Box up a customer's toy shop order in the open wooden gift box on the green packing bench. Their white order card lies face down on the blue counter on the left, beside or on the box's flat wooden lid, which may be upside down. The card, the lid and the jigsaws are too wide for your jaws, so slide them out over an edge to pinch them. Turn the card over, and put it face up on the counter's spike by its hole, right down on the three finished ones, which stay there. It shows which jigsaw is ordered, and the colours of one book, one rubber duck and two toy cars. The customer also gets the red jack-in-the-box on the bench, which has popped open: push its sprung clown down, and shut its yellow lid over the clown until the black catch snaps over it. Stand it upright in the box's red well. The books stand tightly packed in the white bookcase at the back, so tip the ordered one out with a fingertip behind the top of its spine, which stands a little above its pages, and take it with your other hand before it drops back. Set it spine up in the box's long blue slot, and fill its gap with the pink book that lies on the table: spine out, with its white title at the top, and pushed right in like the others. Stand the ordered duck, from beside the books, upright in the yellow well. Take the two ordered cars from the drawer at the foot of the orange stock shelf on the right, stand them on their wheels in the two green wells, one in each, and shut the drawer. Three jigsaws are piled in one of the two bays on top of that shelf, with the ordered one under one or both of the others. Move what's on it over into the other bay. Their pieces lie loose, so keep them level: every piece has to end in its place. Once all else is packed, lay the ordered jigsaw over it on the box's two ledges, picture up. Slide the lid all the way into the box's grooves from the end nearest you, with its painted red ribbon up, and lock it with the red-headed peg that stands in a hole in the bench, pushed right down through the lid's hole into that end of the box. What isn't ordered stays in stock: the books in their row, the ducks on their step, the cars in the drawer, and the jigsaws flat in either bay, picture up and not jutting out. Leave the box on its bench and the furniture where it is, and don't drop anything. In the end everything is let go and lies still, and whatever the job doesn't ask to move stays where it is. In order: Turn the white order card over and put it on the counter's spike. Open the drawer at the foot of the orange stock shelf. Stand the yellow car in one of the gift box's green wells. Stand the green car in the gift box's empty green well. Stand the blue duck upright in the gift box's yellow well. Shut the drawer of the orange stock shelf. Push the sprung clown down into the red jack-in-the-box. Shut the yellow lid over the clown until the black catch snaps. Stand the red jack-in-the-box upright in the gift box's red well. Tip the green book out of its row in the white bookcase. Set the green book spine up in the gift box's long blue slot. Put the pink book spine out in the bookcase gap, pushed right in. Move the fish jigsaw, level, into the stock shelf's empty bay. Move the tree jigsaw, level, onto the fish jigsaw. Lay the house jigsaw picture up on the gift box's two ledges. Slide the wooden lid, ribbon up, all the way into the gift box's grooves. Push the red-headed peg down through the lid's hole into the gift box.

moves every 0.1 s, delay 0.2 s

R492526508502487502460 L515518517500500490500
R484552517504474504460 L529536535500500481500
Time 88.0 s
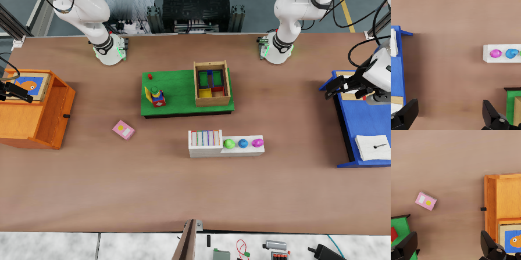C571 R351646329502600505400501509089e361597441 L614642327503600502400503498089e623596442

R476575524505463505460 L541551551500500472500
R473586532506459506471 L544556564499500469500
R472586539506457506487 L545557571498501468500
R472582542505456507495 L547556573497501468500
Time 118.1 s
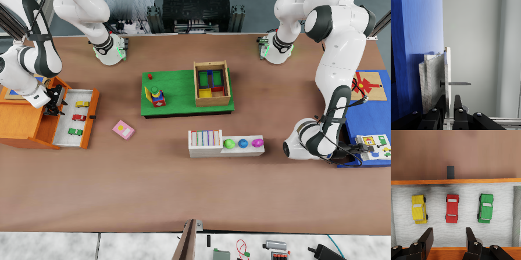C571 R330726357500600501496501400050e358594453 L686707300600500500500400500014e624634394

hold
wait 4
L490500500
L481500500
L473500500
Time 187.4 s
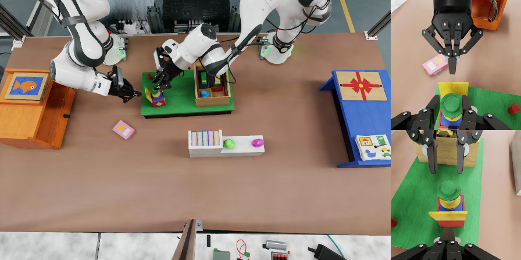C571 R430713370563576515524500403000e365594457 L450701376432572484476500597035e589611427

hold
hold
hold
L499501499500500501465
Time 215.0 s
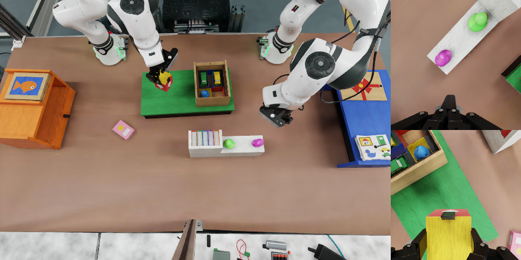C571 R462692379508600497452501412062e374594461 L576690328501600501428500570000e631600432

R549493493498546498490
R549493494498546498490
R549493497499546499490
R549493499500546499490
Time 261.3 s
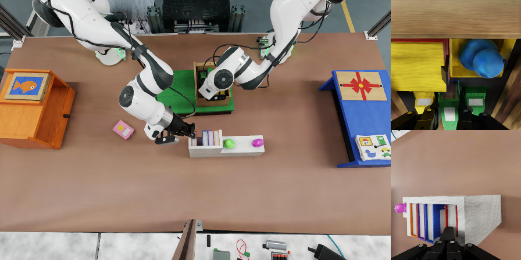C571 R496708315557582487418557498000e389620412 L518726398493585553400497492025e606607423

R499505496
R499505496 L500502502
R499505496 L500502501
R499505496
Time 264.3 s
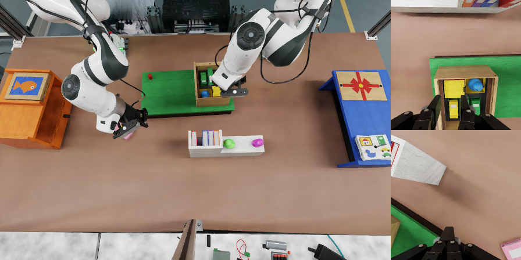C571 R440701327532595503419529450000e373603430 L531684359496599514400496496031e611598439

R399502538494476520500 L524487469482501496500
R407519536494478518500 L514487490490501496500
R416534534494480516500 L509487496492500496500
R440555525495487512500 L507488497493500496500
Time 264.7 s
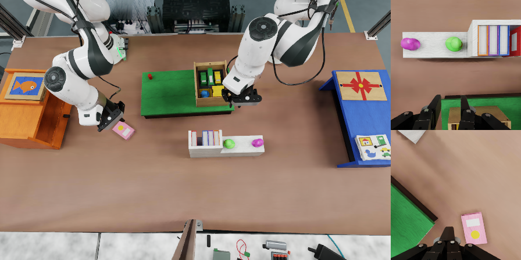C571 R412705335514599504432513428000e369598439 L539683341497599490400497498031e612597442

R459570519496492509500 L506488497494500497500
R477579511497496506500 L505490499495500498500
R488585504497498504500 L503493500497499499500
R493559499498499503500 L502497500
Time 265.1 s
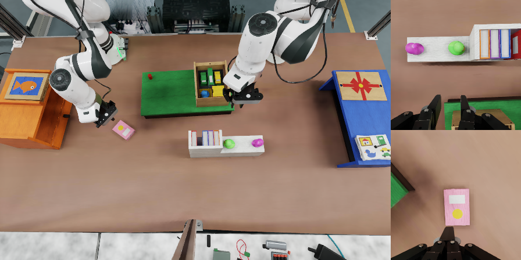C571 R395723342503600502442504418000e368598441 L540682340499599486400499499031e613596444

R495532496
R496506494498502502500 L500502499
R496489492497502503500 L499502498
R497483491497502503500 L499502498
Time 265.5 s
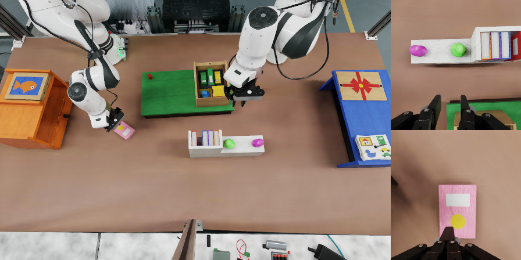C571 R394745345503600503445504417000e368602430 L541680340500599484400500500031e613596446

R497484492497502503500 L498501498
R497486496498502503500 L498501498
R497490501 L498501499
R497494504 L498501499
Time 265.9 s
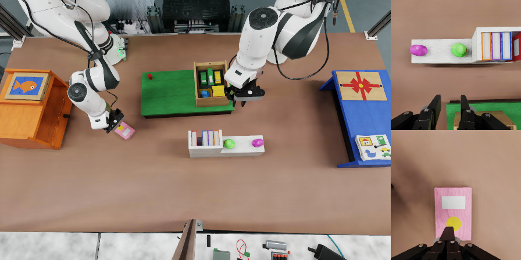C571 R394743342502600500444501417000e368602430 L541680340500599484400500498031e613596446

R497498504 L498501499
R498501503 L498501499
R498503503 L498501499
R499503503 L498500499
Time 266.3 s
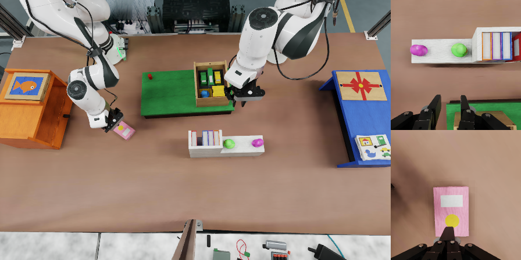C571 R393740342500600500443500418000e368601432 L541680340500599484400500498031e613596446

R500503502 L498500499
R500503501 L498499499
L498499499
L498498499
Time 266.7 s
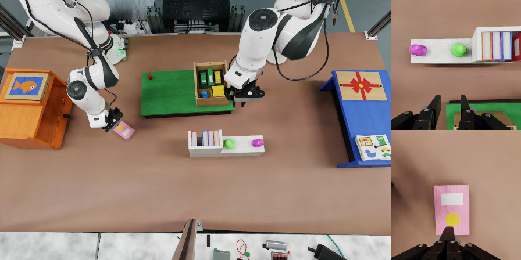C571 R393741343500600501443501418000e368601432 L541681340500599484400500498031e613596446

L498498500
hold
hold
hold
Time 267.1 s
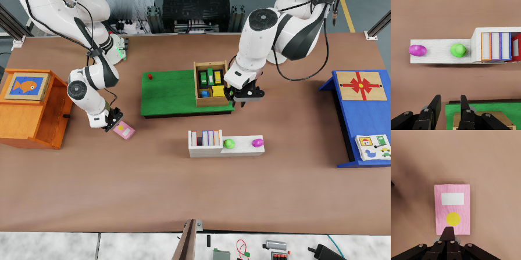C571 R393741343500600501443501418000e368601432 L541680340500599484400500499031e613596446

hold
hold
R500506499500500499540
R500511500500500499540
R499515500500500500540
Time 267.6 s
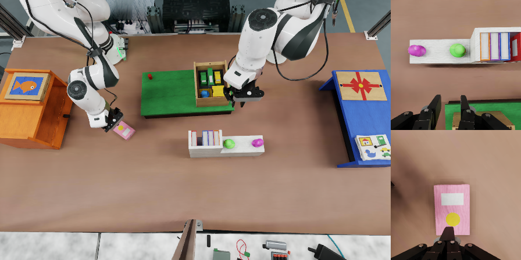C571 R393741343500600501443501418001e368601431 L541680340500599484400499499031e613596446

R499519499500500500540
R498524498500500500540
R498528498500500500540
R499532498501501500537
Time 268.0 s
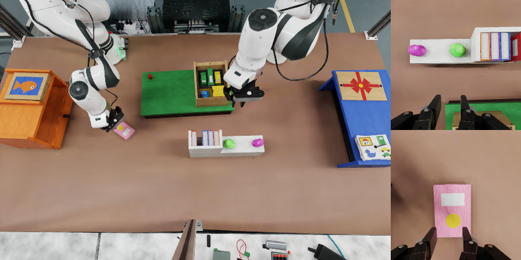C571 R393744343500600500443500418046e368602430 L541680340500599484400500499031e613596446

R499532498501501500524
R500529498501501499512
R501524497
R501519496
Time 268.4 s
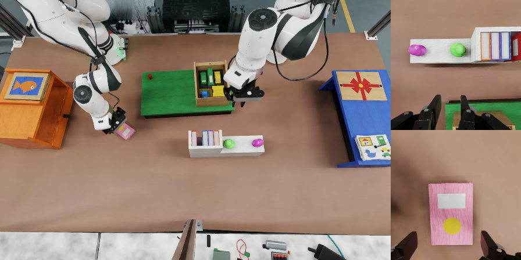C571 R392752344500600500443500418090e368605425 L541680340500599484400500498031e613596446

R501515496
R501513495
R501512495
R501512494
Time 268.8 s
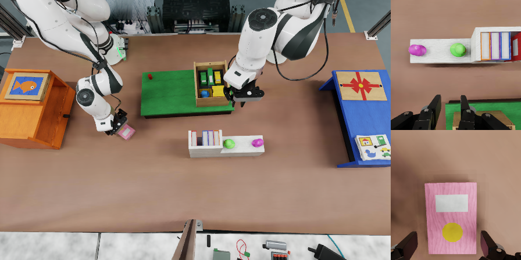C571 R392758344501600501443501418089e368607421 L541680340500599484400500498031e613596446

R501513494
R502510494
R502508494
R502505493
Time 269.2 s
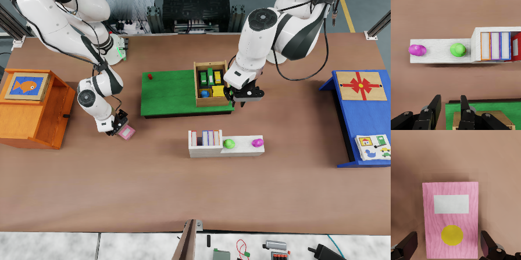C571 R392761344501600501443501418089e369608419 L541680340500599484400500498031e613596446

R502503493
R501503493
R501503493
R501503494
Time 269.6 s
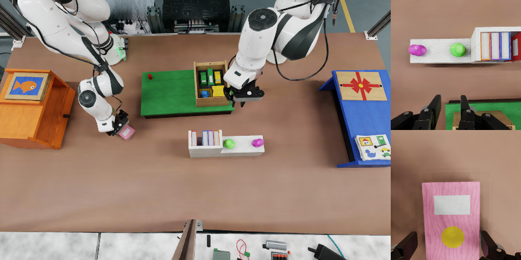C571 R392761344501600501443501418089e369609419 L541680340500599484400500498031e613596446

R501503496
R501502498
hold
hold
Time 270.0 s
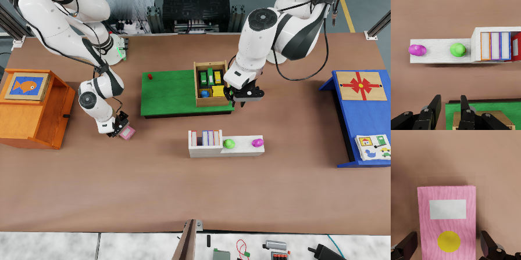C571 R392762343501600500443501418089e369610417 L541680340500599484400500498031e613596446

R499499502
R499498502
R499498502
R499498502
R499498501
R499498501
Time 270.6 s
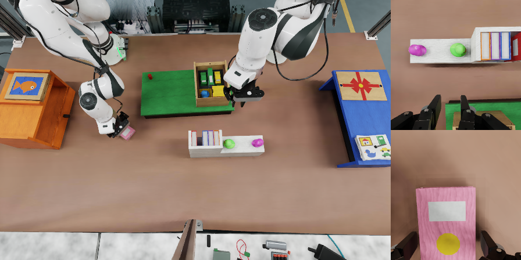C571 R392762343501600501443501418089e369610417 L541680340500599484400500498031e613596446

R499498501
R499498501
R499498501
R499498501
R499498501
R500498501
R500498501
R500498501
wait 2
R500500501500500500460
R500500501500500500460
R500500501500500500460
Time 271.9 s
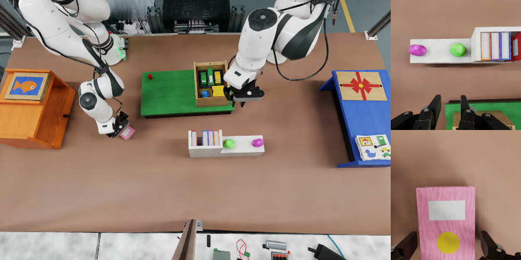C571 R392762343501600501443501418088e369610417 L541680340500599484400500498031e613596446

R500501501500500500460
R500501501500500500460
R500501501500500500460
hold
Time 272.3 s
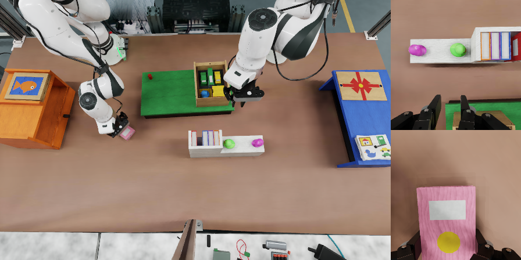C571 R392762343501600501443501418071e369610417 L541680340500599484400500498031e613596446

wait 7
R500472501 L475492509490495502529
R500443501 L450484519480489504529
R500415500 L430478529472485506528
R502396500 L423476539468484507515
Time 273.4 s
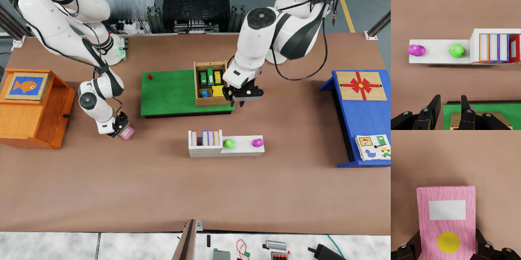C571 R392760343500600501443501418071e369608420 L537679340499598480400498495038e612596447

R503390501 L425475540467484507500
R505392502499499497490 L428475537467484508500
R514398502499496493490 L427476533467484508500
R524403500500494489490 L425479531469484509500
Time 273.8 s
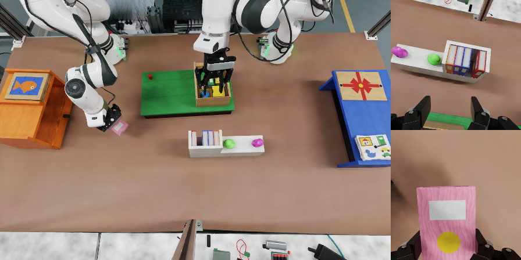C571 R391733343497600501442499419071e368599436 L513671350500586449403488480060e608595452

R546415498500489480490 L418480529471484510500
R564424496499484473490 L411482526473485511500
R583443496498479467490 L431495513485490508500
R594457496498476463490 L454509502495494505500
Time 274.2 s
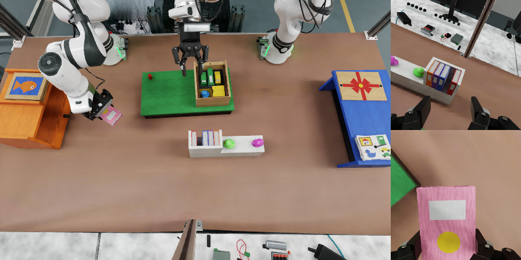C571 R396705345506600500446503416071e368594453 L493660363507559420409471471060e602598450

R600469495497475460490 L478514490502497503500
R601475493497474459490 L492508485503499502500
R602478490496474459490 L496502490
R603479487496474458490 L496499496
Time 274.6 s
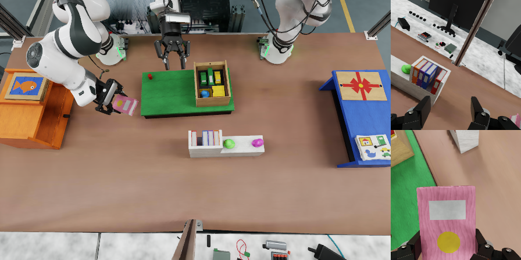C571 R422693347540592503469516406071e368594456 L480660366510551415413463468060e590605440

R604479484496474458490 L496501500
R604478482496475457490 L496503501
R604477480496475456490 L497504500
R605476480496476456490 L498504500
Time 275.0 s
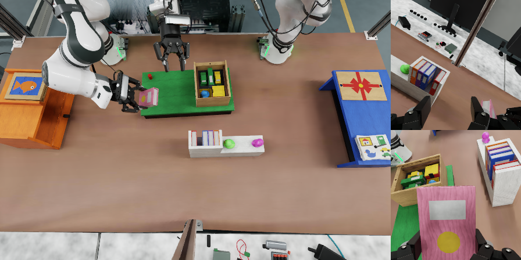C571 R450688350569570515502520402071e370596446 L479659365510552415414462467060e590605439

R578481478497483467490 L500504499
R550486476497491478490e508527450 L500503499
R527486476497497486490
R515481480497500489490
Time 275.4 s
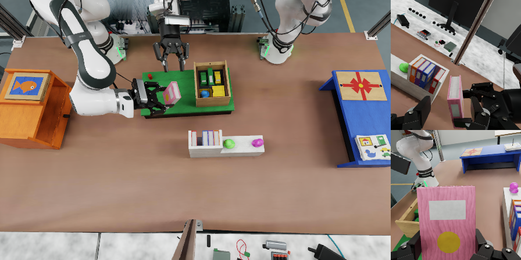C571 R477687351583544534531514406071e375603429 L479660365509553416413462467060e590605439

R509479482497501490490
R507481484498501491490
R506487487499501493490
R505494491500500495490
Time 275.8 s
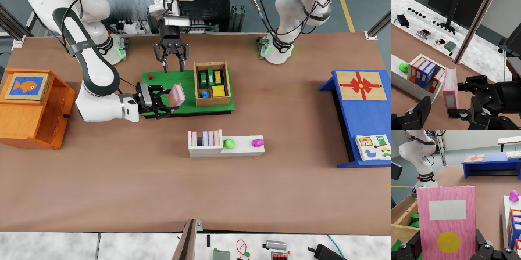C571 R479684348585541534532511406071e375606425 L478660365509553416413463468060e590605438

R505500494500500497490
R504503497
R503503499
hold
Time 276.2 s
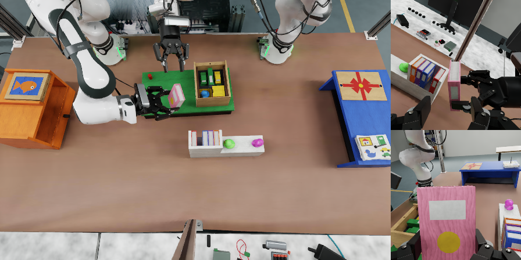C571 R480682345587537533532508406071e375606423 L478660365509553416413463468060e590605438

hold
R499498501
R499498501
R499499502
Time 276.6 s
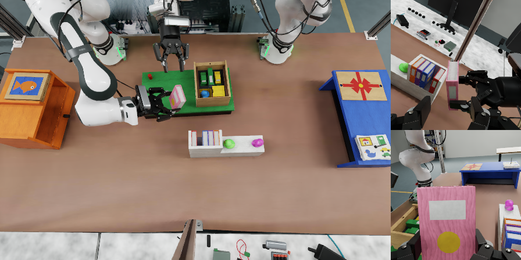C571 R481682345587536533532508406071e375607422 L478660365509553416413463468060e590605438

R499499502
R499499502
R499499502
R499499502
R499499502
R499500502
R499500502
R499501502
R499501502
R499502502
R499502502
